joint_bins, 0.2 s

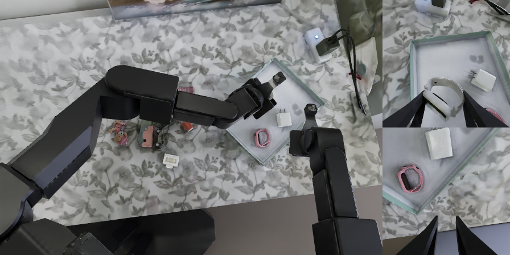R joints -79 31 99 -67 -87 -2 72, 547 -204 112, 1 0 -100, 58 -81 1, 25. L joints 63 -6 -82 67 70 45 -39, 612 -31 106, 64 -18 -75, -25 -97 2, 50. Camera 277 -22 947, 13 11 -99, 65 -76 0

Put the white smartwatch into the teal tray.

128 128 128 128 128 128 128 65 118 138 129 103 126 114 145 110
